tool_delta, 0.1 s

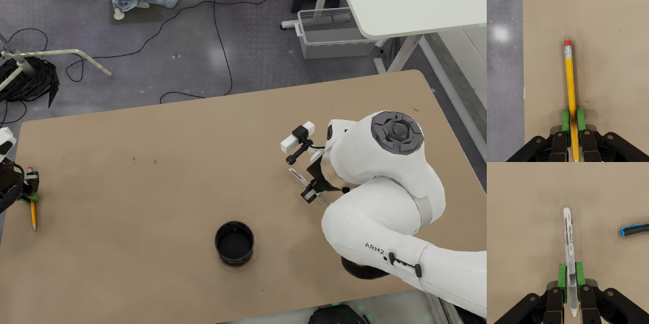R 164 693 268, -11 98 15, 73 -2 69, 9. L -538 739 259, 0 100 0, 94 0 35, 6. Camera 752, 0 90 43, 100 0 0

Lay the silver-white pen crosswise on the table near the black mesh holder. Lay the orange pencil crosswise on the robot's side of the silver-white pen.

R459476483507500471491 L500500503500500500494
